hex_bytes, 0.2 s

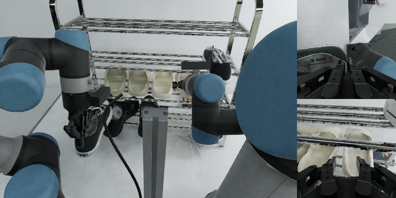R 151 399 685, -3 48 88, 100 0 4, 42. L -197 423 403, -5 97 -25, -11 -26 -96, 6. Camera 693, 0 57 82, 100 0 0

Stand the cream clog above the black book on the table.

7FD7F88397C27FC8229AE800800800800800800FFC
